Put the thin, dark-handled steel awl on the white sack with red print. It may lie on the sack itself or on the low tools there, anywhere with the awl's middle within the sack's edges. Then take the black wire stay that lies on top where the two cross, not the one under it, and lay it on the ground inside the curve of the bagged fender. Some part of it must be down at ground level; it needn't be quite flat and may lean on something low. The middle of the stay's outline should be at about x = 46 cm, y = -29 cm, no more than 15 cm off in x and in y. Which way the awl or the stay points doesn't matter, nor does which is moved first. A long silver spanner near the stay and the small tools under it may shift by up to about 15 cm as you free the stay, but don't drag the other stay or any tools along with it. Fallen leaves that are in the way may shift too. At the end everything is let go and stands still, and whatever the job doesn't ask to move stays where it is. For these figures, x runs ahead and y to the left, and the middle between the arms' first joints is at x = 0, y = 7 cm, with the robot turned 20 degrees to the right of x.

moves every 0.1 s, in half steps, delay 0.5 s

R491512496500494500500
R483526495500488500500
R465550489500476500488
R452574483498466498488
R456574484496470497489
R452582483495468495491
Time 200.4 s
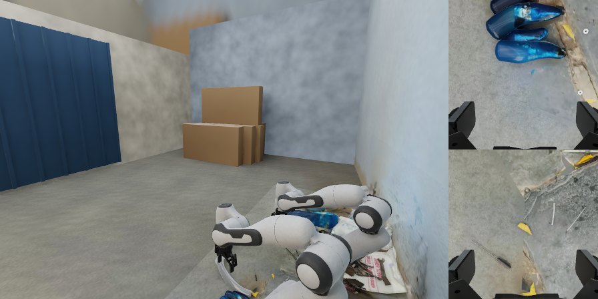C512 R590705561500600502563501422085e665621468 L501706486501600499564498423085e576621396

R450584485494464497491
R452578485496466497492
R448584482496466497491
R446586482496464497491
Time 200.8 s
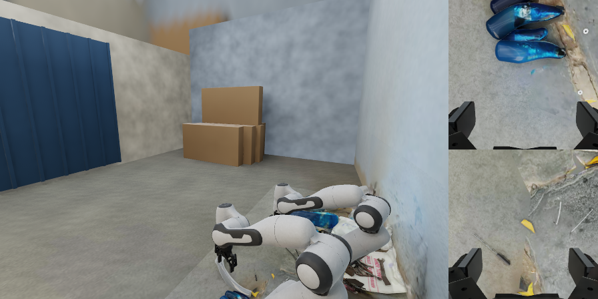C512 R585710560499600503572503431073e664620471 L501706486501600499564498423085e576621396

R450580483496466497491
R449584480494464497490
R447588480494462497492
R452580483494466497492
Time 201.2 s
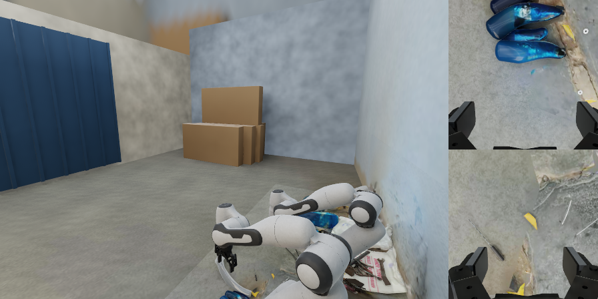C512 R579720558499600503583502444064e660617477 L501706486501600499564498423085e576621396

R451586481494466497492
R447588480494464497491
R450582483496468497492
R448588482494468497493
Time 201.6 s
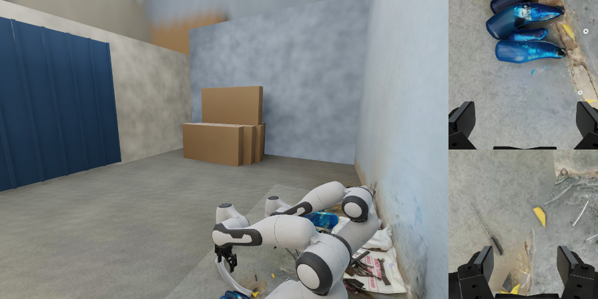C512 R572730556499600503592502460047e654615485 L501706486501600499564498423085e576621396

R448592484494468497493
R448594486494468497494
R449596489496470497500
R455592490496474497500
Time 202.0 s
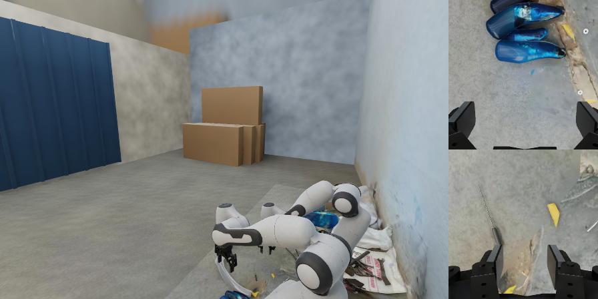C512 R566739554499600502597501474038e646613492 L501706486501600499564498423085e576621396

R463582493496478497500
R469572494496482497500
R474558497496486497500
R478548498498488498500
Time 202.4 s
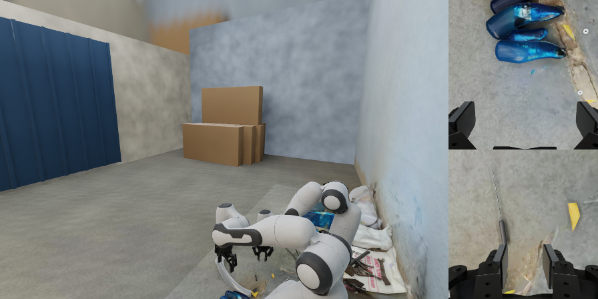C512 R559751551499600502600501492031e634614500 L501706486501600499564498423085e576621396

R482542497498490498500
R484538497498492498500
R486536497498492498500
R488534498498492498500
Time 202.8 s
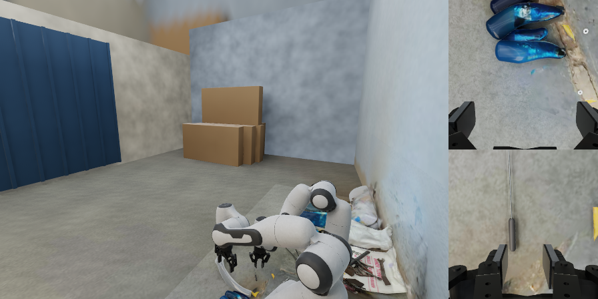C512 R555761550499600501600501501031e625616506 L501706486501600499564498423085e576621396

R488534498500492498500
R488534498500492498500
R490528498500494498500
R492524501
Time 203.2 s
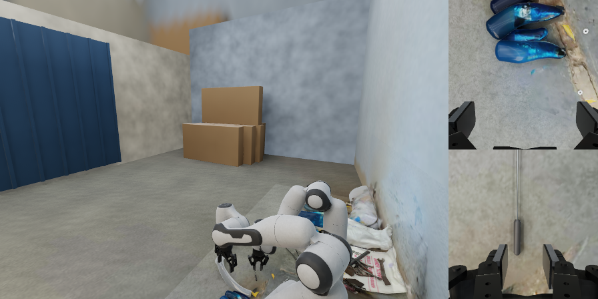C512 R554765550499600500600501503031e621617509 L501706486501600499564498423085e576621396

R492520501
R494516501
R494516501
R494516501
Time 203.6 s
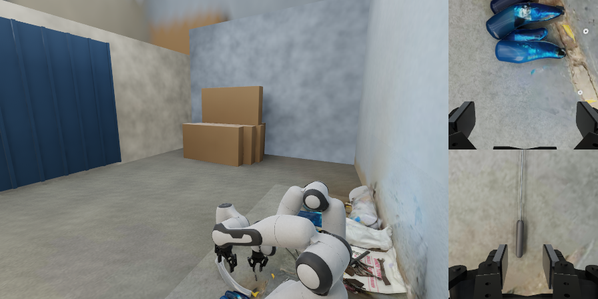C512 R553767549499600500600501505031e619618511 L501706486501600499564498423085e576621396

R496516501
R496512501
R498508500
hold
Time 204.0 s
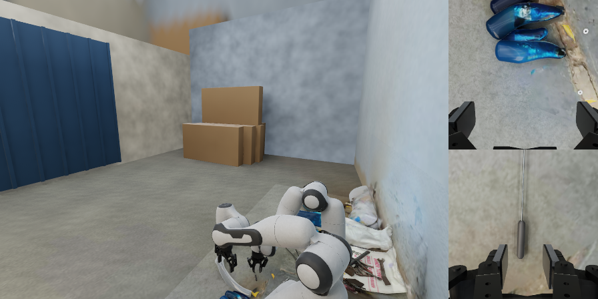C512 R553767549499600500600501506031e617619511 L501706486501600499564498423085e576621396

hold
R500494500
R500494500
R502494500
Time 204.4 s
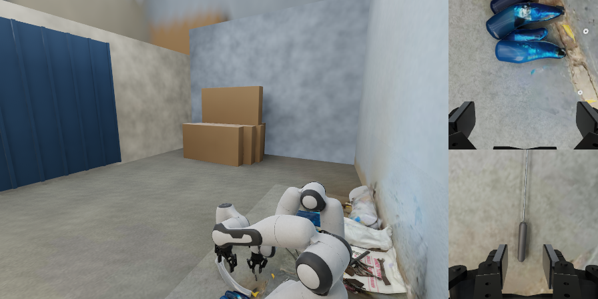C512 R552769549500600500600500507031e616619512 L501706486501600499564498423085e576621396

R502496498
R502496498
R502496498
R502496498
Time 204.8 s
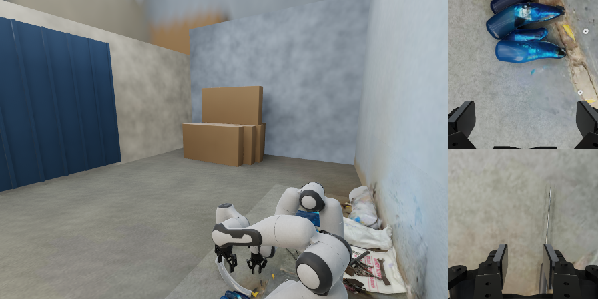C512 R552770550500600500600500507031e615620513 L501706486501600499564498423085e576621396

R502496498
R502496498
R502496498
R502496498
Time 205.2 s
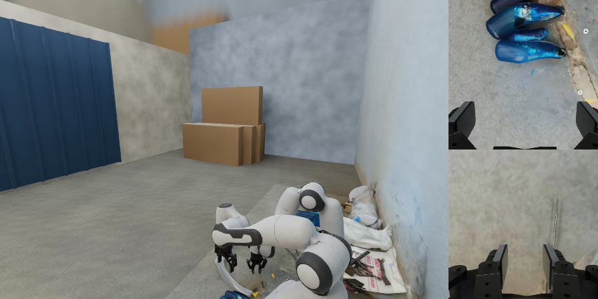C512 R552770550500600500600500507031e615620513 L501706486501600499564498423085e576621396

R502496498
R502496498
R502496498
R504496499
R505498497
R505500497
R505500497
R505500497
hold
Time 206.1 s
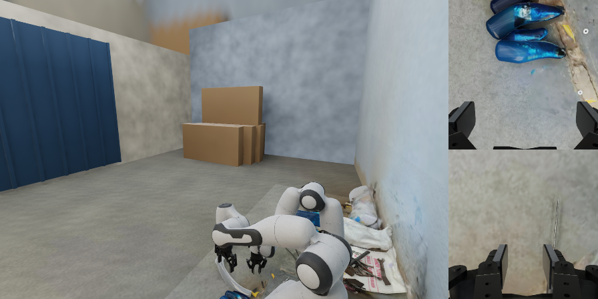C512 R551769550500600500600500507031e615620513 L501706486501600499564498423085e576621396

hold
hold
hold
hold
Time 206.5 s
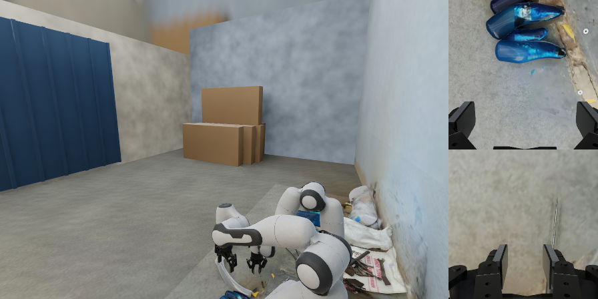C512 R552769550500600500600500507031e616619512 L501706486501600499564498423085e576621396

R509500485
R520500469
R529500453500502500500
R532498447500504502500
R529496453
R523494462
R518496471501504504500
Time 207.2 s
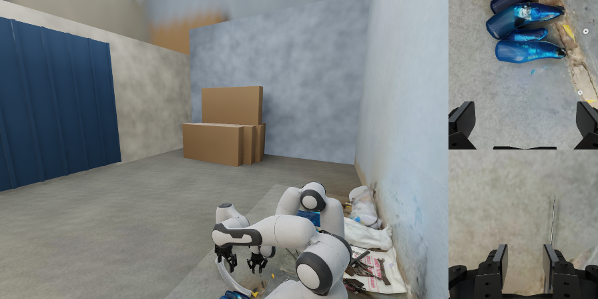C512 R553769549501600500600499507031e616619512 L501706486501600499564498423085e576621396

R512496478501504504500
R508498481501504504500
R505498485501504504500
R505500485501504504500
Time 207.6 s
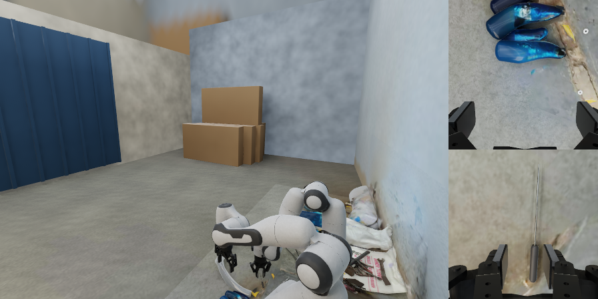C512 R558770540502600499600498506031e619617509 L501706486501600499564498423085e576621396

R503500484
R503500486
R500498490
R497498495
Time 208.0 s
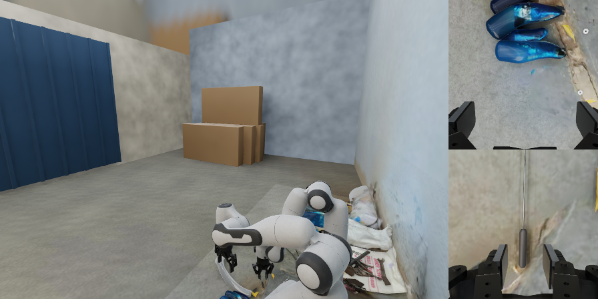C512 R561769537502600500600498505031e622616507 L501706486501600499564498423085e576621396

R494498499
R492498501
R492500501
R492500501
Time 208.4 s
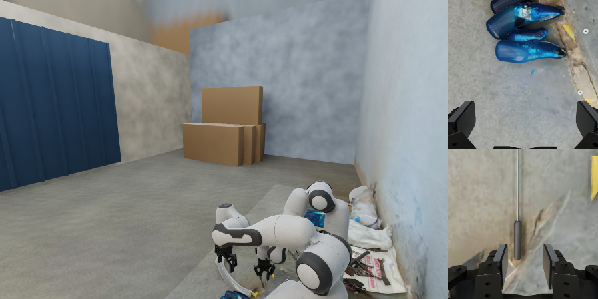C512 R562769535503600500600497504031e623616505 L501706486501600499564498423085e576621396

R494500499
hold
hold
hold
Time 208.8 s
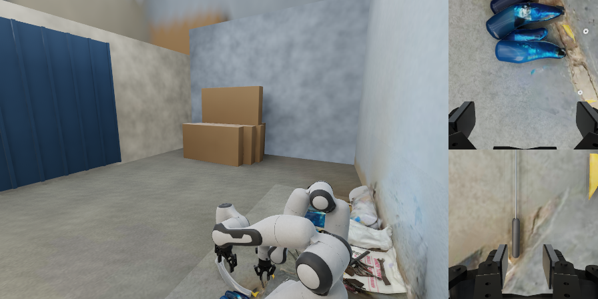C512 R562769535502600500600498504031e623616505 L501706486501600499564498423085e576621396

hold
hold
hold
hold
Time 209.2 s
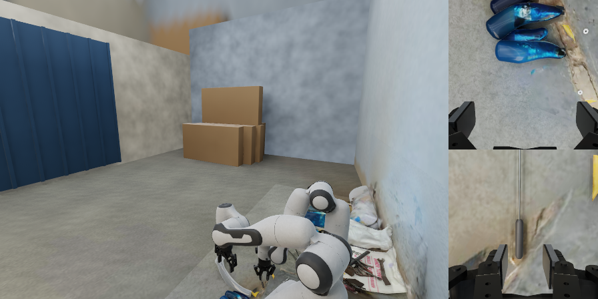C512 R562769535501600501600499504031e623616505 L501706486501600499564498423085e576621396

hold
hold
R497516504
R493526503
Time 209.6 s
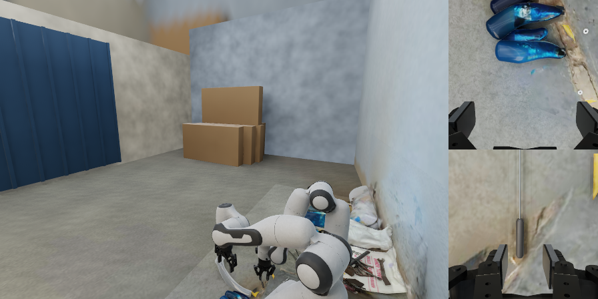C512 R561769535500600500600500503031e623616505 L501706486501600499564498423085e576621396

R493530503498500502500
R493540503
R493544503
R495544503
R495542505
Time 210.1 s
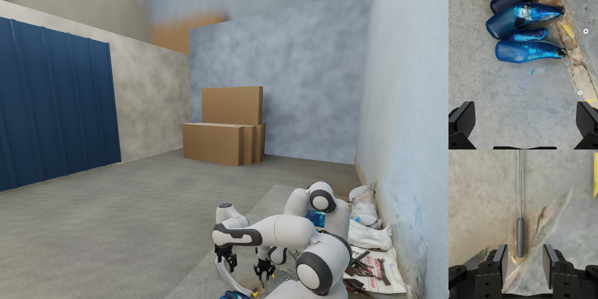C512 R561769535500600501600500503031e623616505 L501706486501600499564498423085e576621396

R493540507
R492538509
R492538511
R490532510
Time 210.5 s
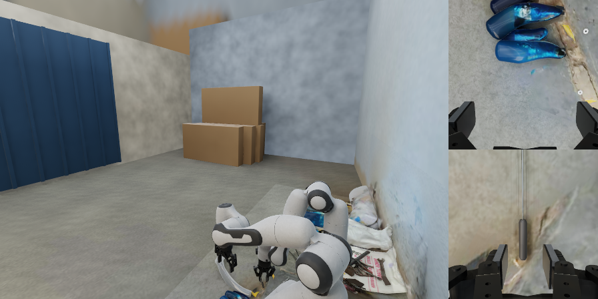C512 R561772534499600500600501502031e620617507 L501706486501600499564498423085e576621396

R490528512
R490522512
R490520512
R490518512
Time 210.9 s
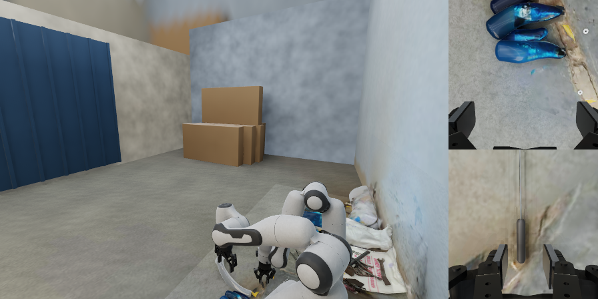C512 R561775534498600500600502502031e617618509 L501706486501600499564498423085e576621396

R490518512
R492518511
R494516509
R497510504
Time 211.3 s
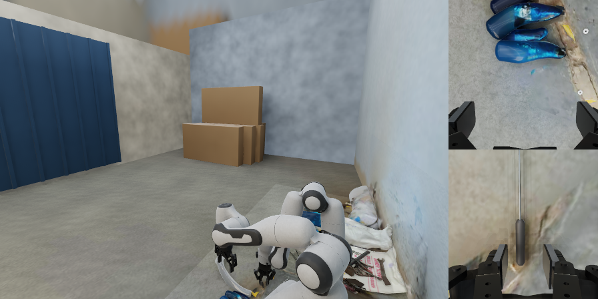C512 R561776533499600499600501502031e616619510 L501706486501600499564498423085e576621396

R498504502
hold
R500494498
R500492498
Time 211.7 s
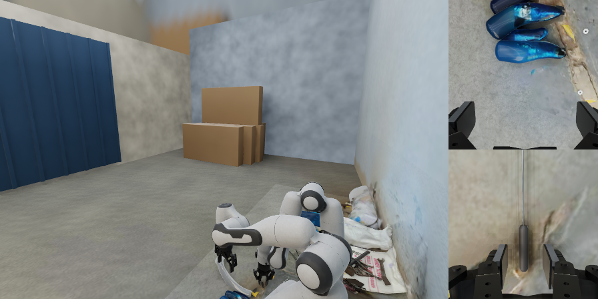C512 R560778535499600499600501502031e614620511 L501706486501600499564498423085e576621396

R500492498502500500469
R500492498502500500469
R500494498502500500470
R503496496500502500485
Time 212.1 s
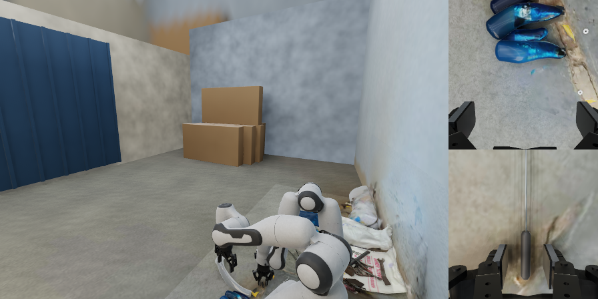C512 R560779535500600499600500503031e612621512 L501706486501600499564498423085e576621396

R503496496500502500491
R502496498500502500491
R502496498500502500491
R502496498
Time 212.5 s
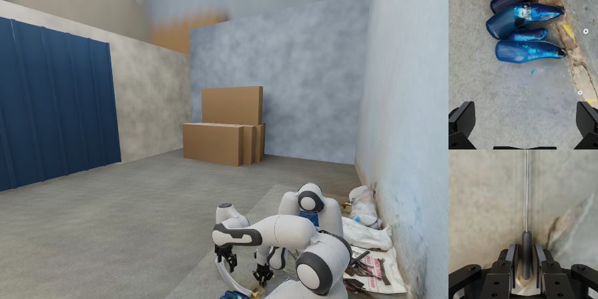C512 R560779535500600500600500504009e612621512 L501706486501600499564498423085e576621396

R502496498
R502496498
R502496498
R507474507
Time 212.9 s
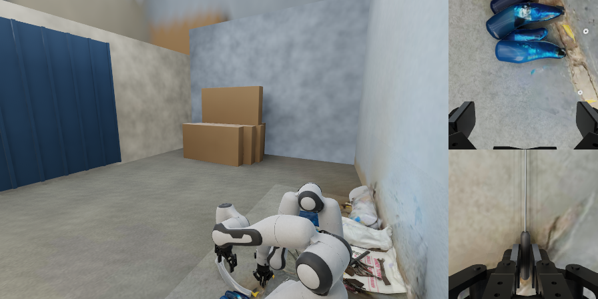C512 R560779535500600500600500503009e612621512 L501706486501600499564498423085e576621396

R509452516
R525428549500504500491
R538408580500508500491
R547412596500508502491
R551426597500508502491
R551442587498508502491
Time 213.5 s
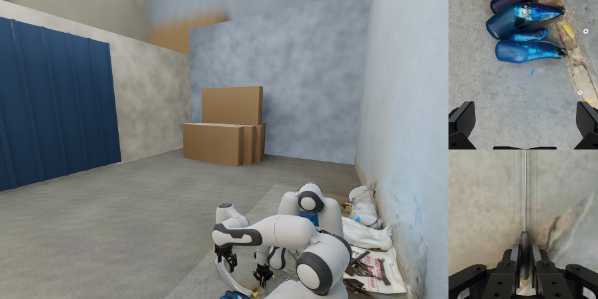C512 R560778536500600500600500502009e614620511 L501706486501600499564498423085e576621396

R538464556496504501491
R537472554496504501491
R536476558496504501491
R542472569496506501491
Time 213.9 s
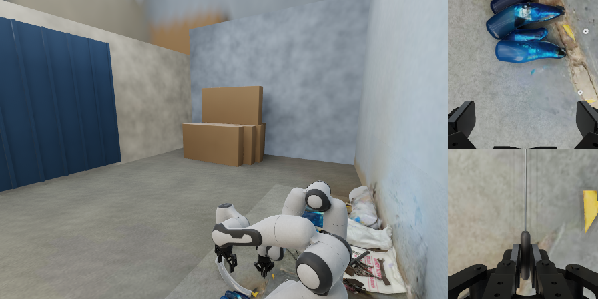C512 R565767549500600501600500498009e623617509 L501706486501600499564498423085e576621396

R534476557496504501491
R540474560496504501491
R544474561496504501491
R551474566496504501491
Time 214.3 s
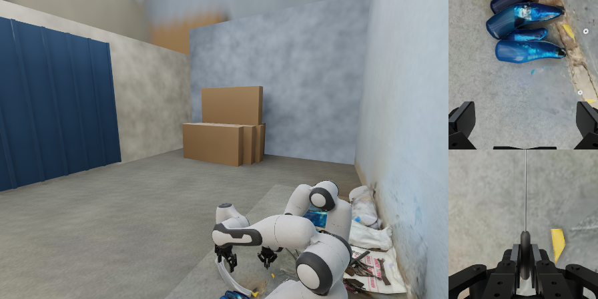C512 R571763558500600502600500494009e629615508 L501706486501600499564498423085e576621396

R541476552
R545478553497502504491
R551480554497504504491
R560480562495504503491
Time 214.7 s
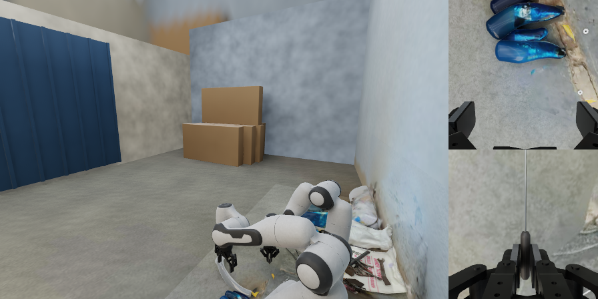C512 R576762567501600501600499491009e630615509 L501706486501600499564498423085e576621396

R548482550
R552482550496504501491
R554486549495504503491
R563488554495504503491
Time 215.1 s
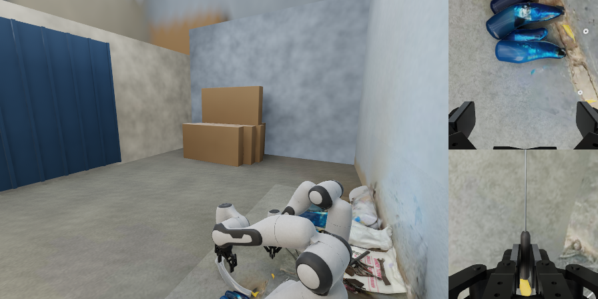C512 R583760576501600501599500488009e632615510 L501706486501600499564498423085e576621396

R551490542
R555494543495504503491
R559496542495504503491
R568498547496506501491
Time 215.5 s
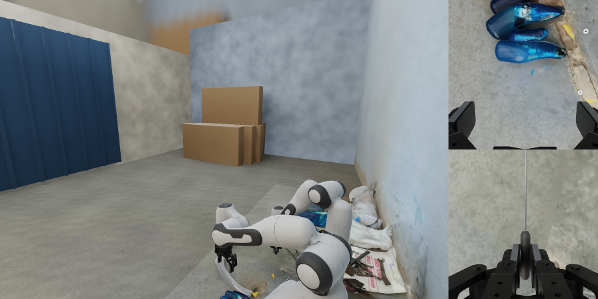C512 R593758585501600501599500484009e634615512 L501706486501600499564498423085e576621396

R554500539496504501491
R560504538496504501491
R566508537496504501491
R578512541496504501491
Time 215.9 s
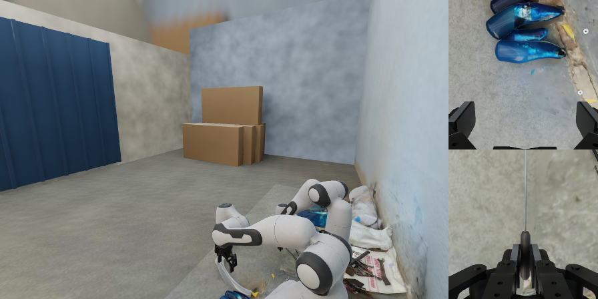C512 R602756592500600502598500481009e636615512 L501706486501600499564498423085e576621396

R563512534493502503491
R567512533495502503491
R569514531495504503491
R580516531495506503491
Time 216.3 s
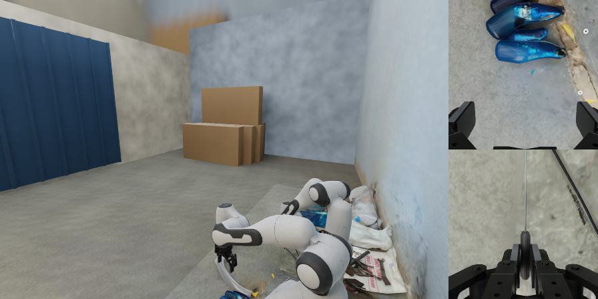C512 R611756596500600502598500478009e638615513 L501706486501600499564498423085e576621396

R562514526495504503491
R569516525495504503491
R571518521496504501491
R583520522498504502491
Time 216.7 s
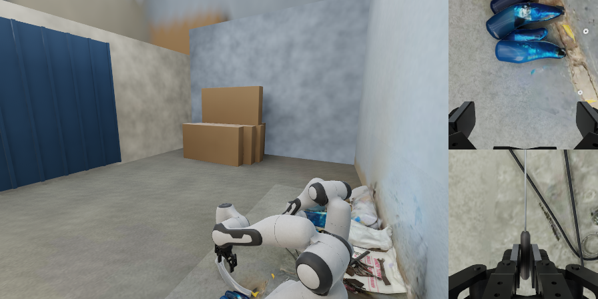C512 R622756600501600502597500475009e639615515 L501706486501600499564498423085e576621396

R566518518
R570520517497504504491
R574522518499504504491
R587526516499506504491
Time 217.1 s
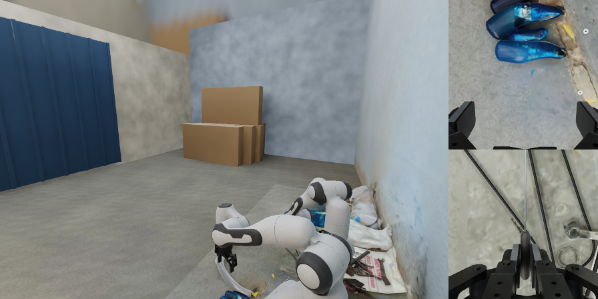C512 R634757603501600501596500472009e640616517 L501706486501600499564498423085e576621396

R570524515
R573526512500504502491
R575528512500504502491
R584532509500504502491
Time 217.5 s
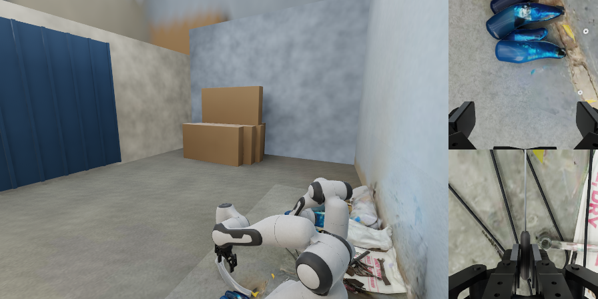C512 R645759604501600500595499469009e641617520 L501706486501600499564498423085e576621396

R569528511
R574534508500504502491
R577538504502506502491
R585544502502506502491
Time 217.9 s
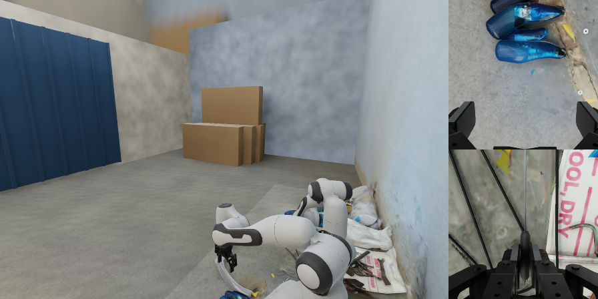C512 R655761604500600500594500466009e642617522 L501706486501600499564498423085e576621396

R569536503
R564542504500504500491
R554542506
R550544507
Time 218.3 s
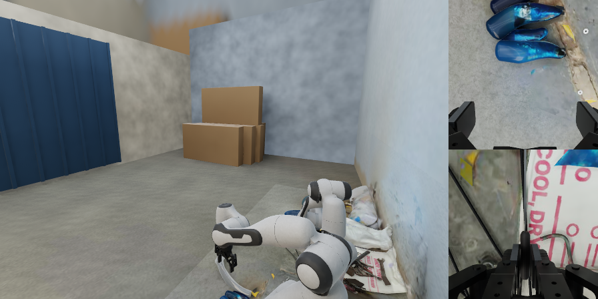C512 R667764603500600499593500462009e644619526 L501706486501600499564498423085e576621396

R542542506500502502491
R535540507
R527538509
R520536512
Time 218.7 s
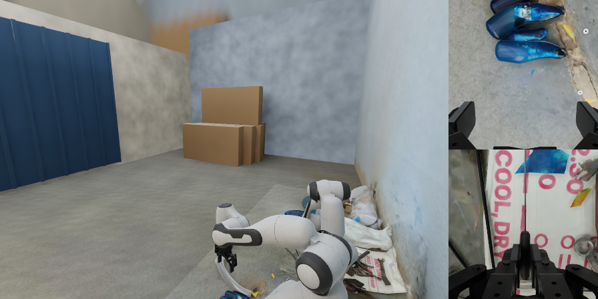C512 R676768602500600499591500460009e645621531 L501706486501600499564498423085e576621396

R516534511
R514530511
R512528510
R510528512
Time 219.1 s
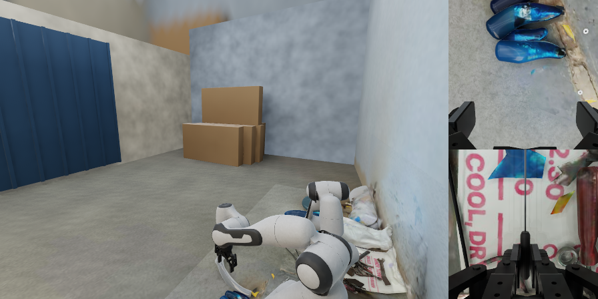C512 R682773600500600498591499458009e646624536 L501706486501600499564498423085e576621396

R510530512
R508526512
R508522512
R508516512
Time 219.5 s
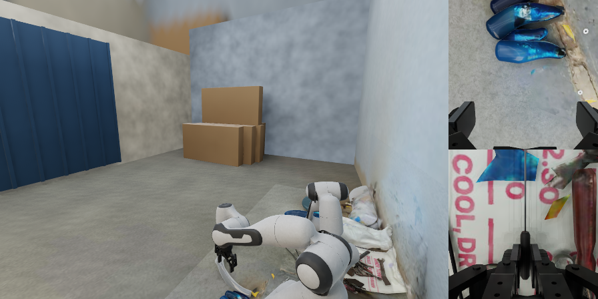C512 R684776600500600498591499458009e646625539 L501706486501600499564498423085e576621396

R506512511
R506510511
R506510511
R506510509
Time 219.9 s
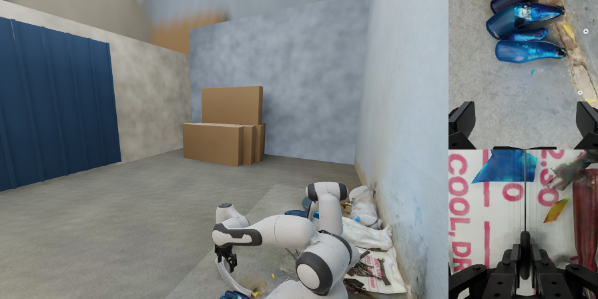C512 R684778600500600498591499458009e647627540 L501706486501600499564498423085e576621396

R505510507
R504506503
R500502502
hold
